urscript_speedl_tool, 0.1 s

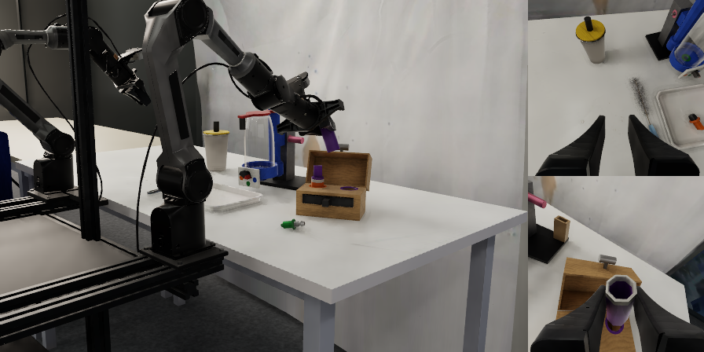R 142 145 1254, 59 40 70, 80 -40 -44, 28. L -340 101 1543, 53 74 41, 59 3 -80, 25. Camera 349, 0 20 98, 100 0 0

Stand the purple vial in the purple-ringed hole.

speedl(in_tool([-0.081, 0.069, 0.073, -0.08, 0.05, 0.69]), a=5) # right
rq_move(255) # right
speedl(in_tool([0.000, 0.000, 0.000, 0.00, 0.00, 0.00]), a=5) # left
rq_move(189) # left
